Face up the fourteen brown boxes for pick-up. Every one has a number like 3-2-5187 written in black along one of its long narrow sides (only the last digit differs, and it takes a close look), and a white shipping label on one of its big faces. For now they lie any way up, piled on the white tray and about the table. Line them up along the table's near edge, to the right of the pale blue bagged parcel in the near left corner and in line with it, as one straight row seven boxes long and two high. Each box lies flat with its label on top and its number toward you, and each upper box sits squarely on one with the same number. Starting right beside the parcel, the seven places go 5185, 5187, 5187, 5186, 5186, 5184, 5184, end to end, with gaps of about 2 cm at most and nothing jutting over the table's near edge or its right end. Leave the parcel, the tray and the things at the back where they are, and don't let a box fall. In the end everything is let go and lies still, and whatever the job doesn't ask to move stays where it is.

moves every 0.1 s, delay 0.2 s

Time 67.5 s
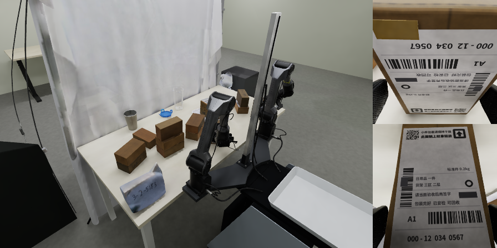C534 R633673575452570553427501432093 L549692497502552586600496499098

R500500500500500500487 L503503505499500499471
R500492499501499499487 L503502503499500499483
R499485499501498499487 L503502502499500499486
R501469500501499497490 L502494503500499499486
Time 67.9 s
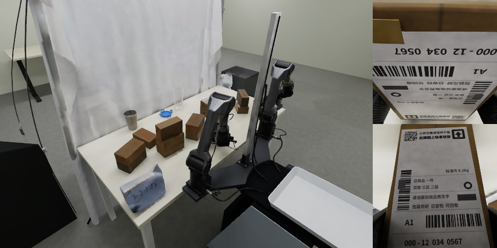C534 R633673575452571552427501432083 L549693499503552585600496499084

R504453501501499495490 L501486504501499499486
R514453516509496478490 L499472502
R523460530516492463490 L499458501501499499490
R524483540519487454490 L493456488495494488490
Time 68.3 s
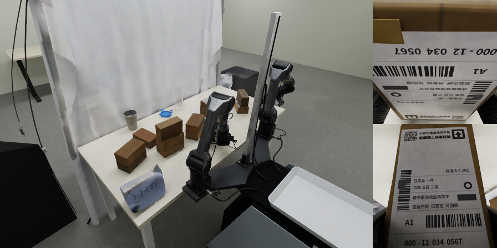C534 R635665576456572553427506432083 L550692499503553585600495499084

R523501545519485451490 L488461475488491477490
R522513540515482448490 L487479465482486466490
R521518534511480446490 L489493462479483461490
R520521523504479445490 L492503465478478459490
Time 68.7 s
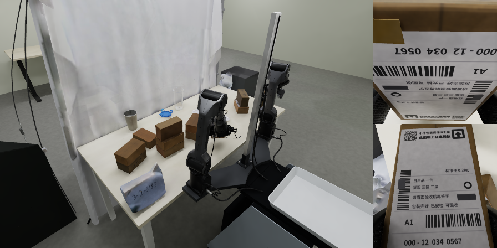C534 R639662588482576562452548427083 L548678495507558581598480506084

R520521515500479444490 L493506469478474460490
R520519504494479445490 L495505477478471462490
R520518496488478445490 L496503482478469463490
R519516485481477446490 L497501488479467465490
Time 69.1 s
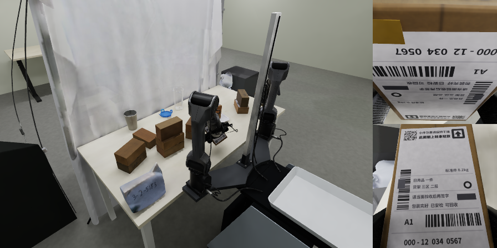C534 R642672594510576564505564423083 L546678482516572567574446541084

R519514478476479448490 L499498494479465466490
R516511477476481455490 L501498500479464469490
R513508479478482461490 L501499503478462469490
R509506490488488475490 L504499507476459469490
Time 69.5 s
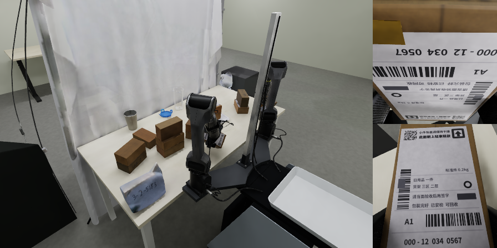C534 R646682588537575555555530422083 L545680478521581554528442576084

R506505499496494486490 L506500509475458469490
R504500505501497494490 L509503513474459470490
R503495507503498496490 L512506515475461471490
R503493506503499497490 L515514515479467474490
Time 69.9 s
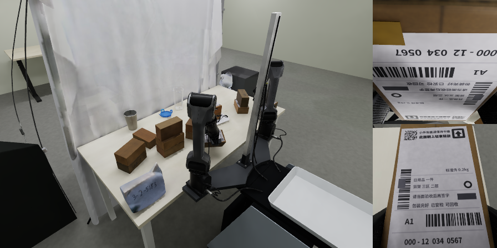C534 R648688582549573548569502428083 L546680480527586543470465589084

R504493505503499497490 L516520514483472477490
R503493504502500498490 L512518511490482485490
R503493503 L507512508495489491490
R502494503 L504504506499495496490
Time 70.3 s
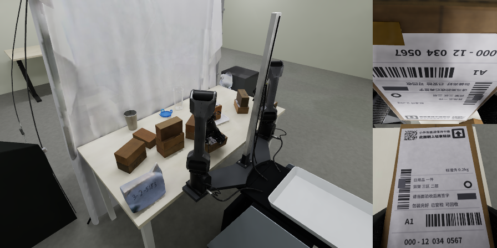C534 R648688583549572549570502428083 L548686485535588534433498574084

R502495502 L503499506501498498490
R502495502 L502498505
R502495502 L502498504
R502495502 L502498504
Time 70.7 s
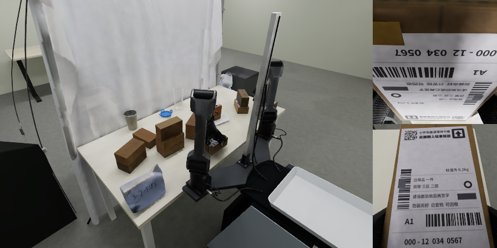C534 R648688583549572549570502428083 L549689486537587533428504570084

R501496502 L502498503
R501496502 L502498503
R500497502 L501498503
R500498502 L501499502
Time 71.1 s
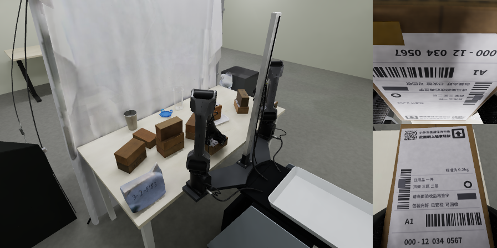C534 R649687583550571550570502428083 L549688486537587533428504569084

R500499502
hold
hold
hold
